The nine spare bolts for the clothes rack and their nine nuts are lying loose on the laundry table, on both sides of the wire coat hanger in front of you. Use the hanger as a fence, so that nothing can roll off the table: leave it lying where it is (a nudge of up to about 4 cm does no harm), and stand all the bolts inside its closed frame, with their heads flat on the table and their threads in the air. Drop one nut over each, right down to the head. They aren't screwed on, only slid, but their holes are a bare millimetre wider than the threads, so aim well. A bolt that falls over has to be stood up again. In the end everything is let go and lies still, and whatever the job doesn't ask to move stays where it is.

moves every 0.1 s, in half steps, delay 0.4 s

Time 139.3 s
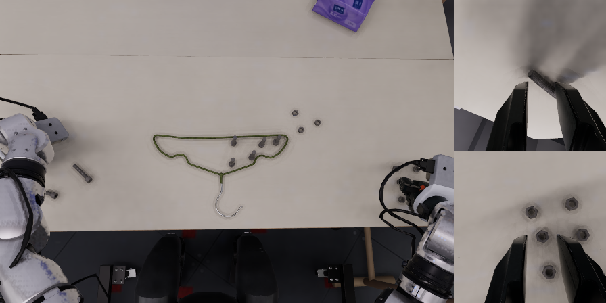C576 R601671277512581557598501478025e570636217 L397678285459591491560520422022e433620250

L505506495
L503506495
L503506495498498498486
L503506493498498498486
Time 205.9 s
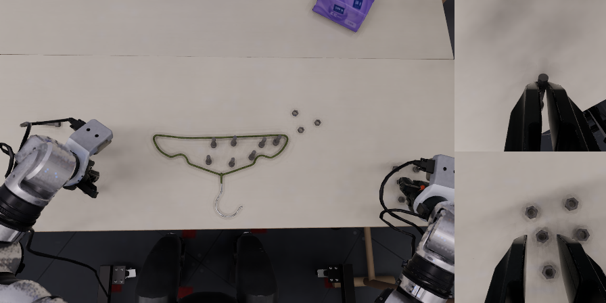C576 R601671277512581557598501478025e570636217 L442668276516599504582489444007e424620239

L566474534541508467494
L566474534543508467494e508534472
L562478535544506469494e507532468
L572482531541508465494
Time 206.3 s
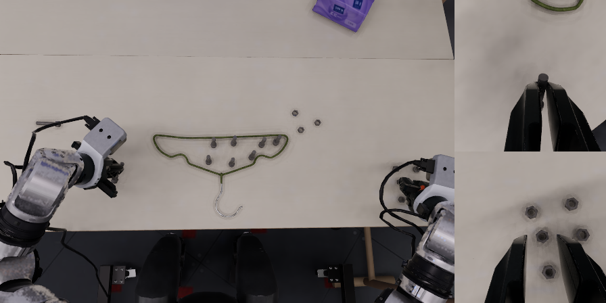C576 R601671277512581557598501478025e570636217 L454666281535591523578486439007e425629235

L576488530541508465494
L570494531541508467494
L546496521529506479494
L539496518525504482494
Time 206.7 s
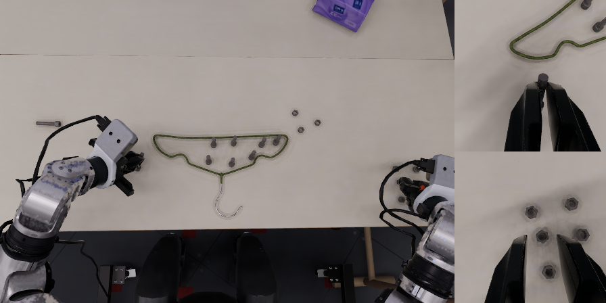C576 R601671277512581557598501478025e570636217 L464664285551576541573486433007e427636230

L541496514523506482494
L545500513525506478494
L530498507518504485494
L525496506514504488494
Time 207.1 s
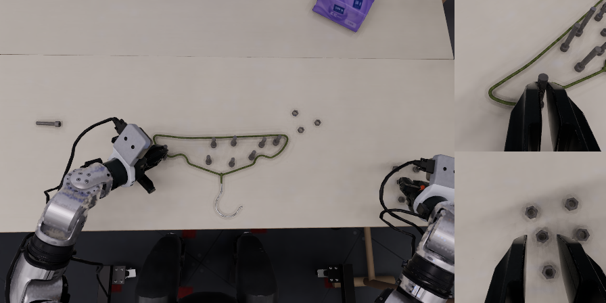C576 R601671277512581557598501478025e570636217 L474665290564557552569488428007e431642225

L525496504512504488494
L527498504512504488494
L525496504512504488494
L518496501509502491494
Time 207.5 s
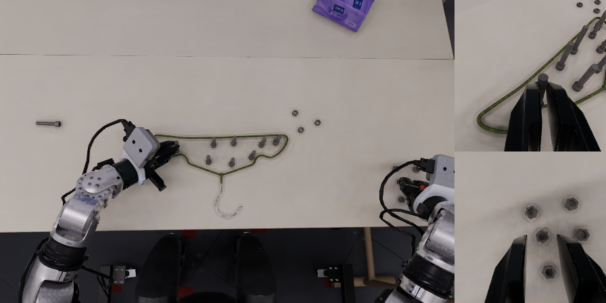C576 R601671277512581557598501478025e570636217 L479665292569545556567490426007e434646223

L516500499507502491494
L516502499507502493494
L518506499507504493494
L515502495505504493494
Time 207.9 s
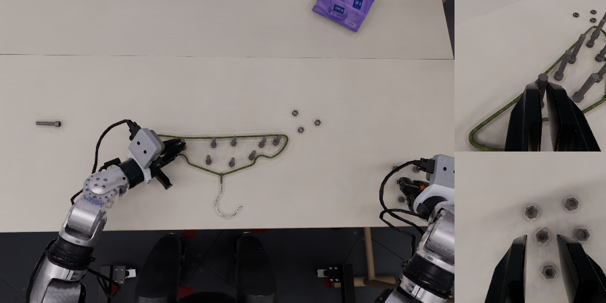C576 R601671277512581557598501478025e570636217 L482666293572538558565491425007e436647223

L512496496503502493494
L510492496503502495494
L507492495
L507492495
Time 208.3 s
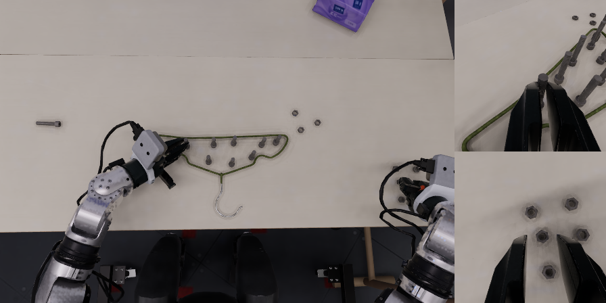C576 R601671277512581557598501478025e570636217 L484668294573535559565492424007e437648223

L509492494
L509492494
L509492494
L507492495
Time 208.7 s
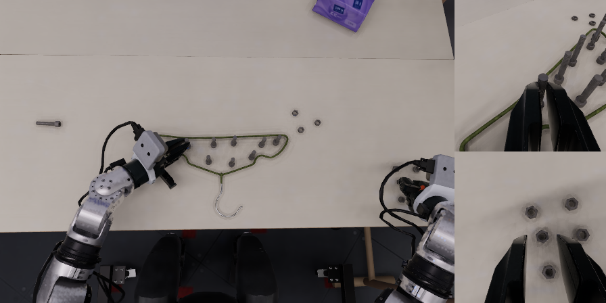C576 R601671277512581557598501478025e570636217 L484668294573534559564492424007e438649222

L508492497
L510492496
L509492494
L509492494
L508490497
L510490496
L510490496
L508492497
L508490497
L510490496
L508492497
L510490496
L508490497
L510490496
L510490496
L508490497
L511496494
L513502492
L513502492
L511500494
L509496494
L509494494
L510492496
L510492496
L509494494
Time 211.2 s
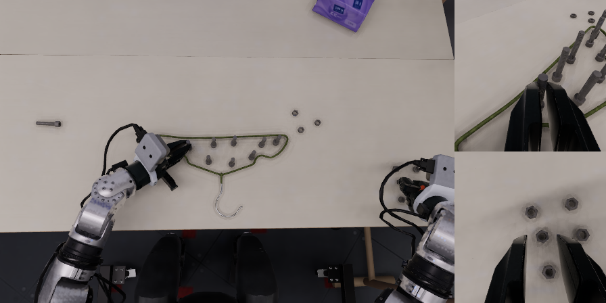C576 R601671277512581557598501478025e570636217 L485669294574534559564492424007e438649222

L510492496
L510492496
L507492495
L508492497
L510492496
L508492497
L508492497
L510492496
L508492497
L508492497
L508492497
L508492497
L508492497
L508492497
L506494497
L506494497
L506496497
L506496497
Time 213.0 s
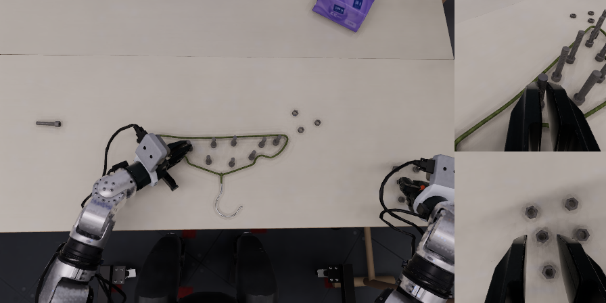C576 R601671277512581557598501478025e570636217 L485669293574533559564492424006e438649222

L506496497
L504498497
L504502497
L502506498
L500510498
L502510498
L502510498
L502506498
hold
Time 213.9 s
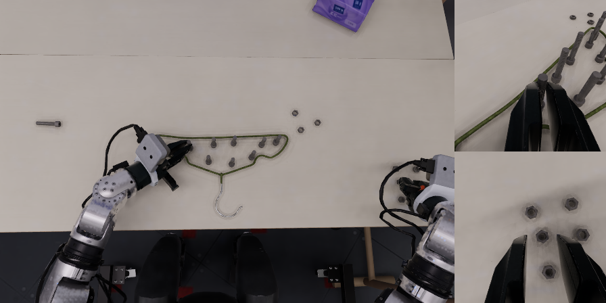C576 R601671277512581557598501478025e570636217 L485670294574532559564492424006e439649222

L502502498
L502502498
L502502498
hold
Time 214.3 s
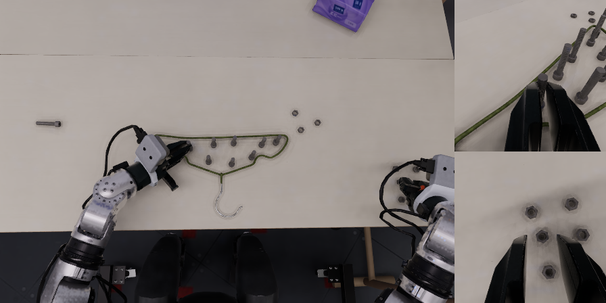C576 R601671277512581557598501478025e570636217 L485671294574532559564492424006e439649222

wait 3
L502502498500500500517
L502502498500500500517
L500500500500500500513
L498496502
L498496502
L498496502
L498496502
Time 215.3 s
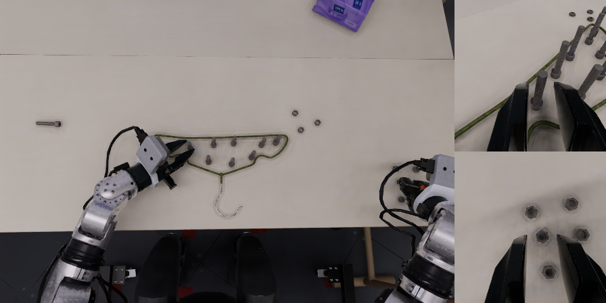C576 R601671277512581557598501478025e570636217 L485671293575532558564492423021e439649221

L498472502
L498448502
L495442505502494498500
L491454506499490496500
L479466509495480495500
L467474509491474493500
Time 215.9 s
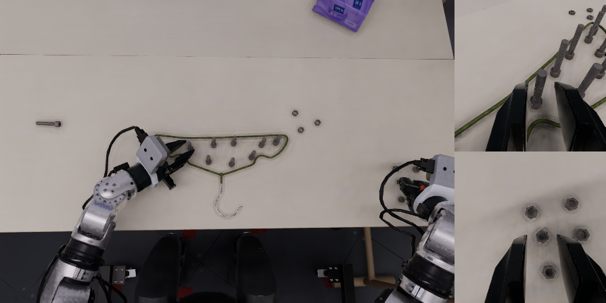C576 R601671277512581557598501478025e570636217 L485670293574533558563492423022e439649221

L457482511489464492500
L452488514489460492500
L448494515487456492500
L443494513487456492500
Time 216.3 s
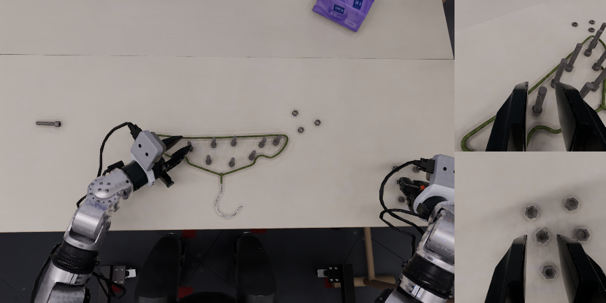C576 R601671277512581557598501478025e570636217 L483664293570534562569489428022e438649221

L443496511485456492500
L443496511485456492500
L445498511485456492500
L447496511487456492500
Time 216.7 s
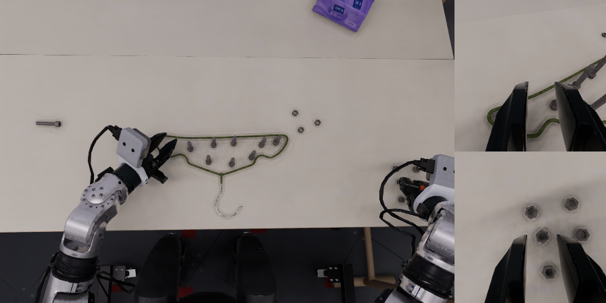C576 R601671277512581557598501478025e570636217 L475664295555538574583480448022e440650218

L445496511485456492500
L445496511485458492500
L447498511485458492500
L446500507485458494500
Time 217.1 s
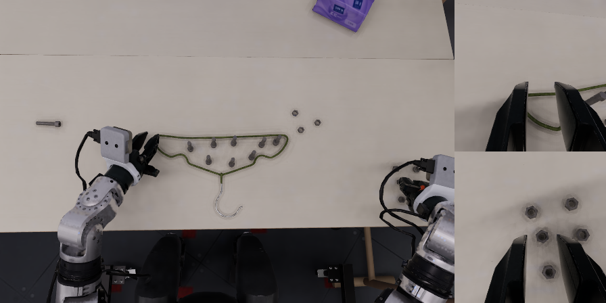C576 R601671277512581557598501478025e570636217 L466665297536544582593472475022e445653218

L446500507485456494500
L446502507483458495500
L449502508483458493500
L448506506481458493500
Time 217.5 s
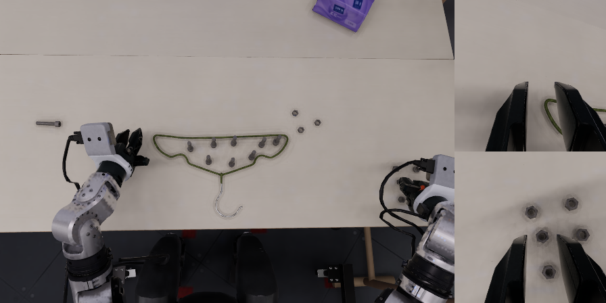C576 R601671277512581557598501478025e570636217 L457665299515551585594466503022e451654222

L450506506483458493500
L450508506483458493500
L448508506483458493500
L451504508483458493500
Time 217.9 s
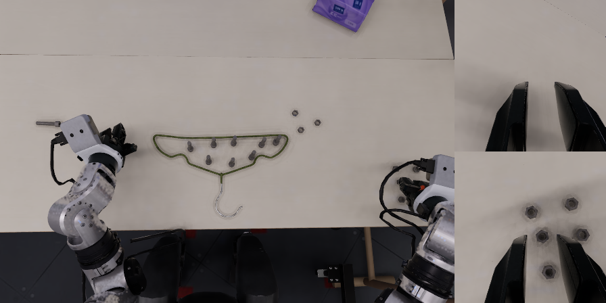C576 R601671277512581557598501478025e570636217 L447665300495559581588464532022e459653229

L449502508483456495500
L451502508483458495500e498474541
L451502508483458495500e492472540
L453498512485458494500
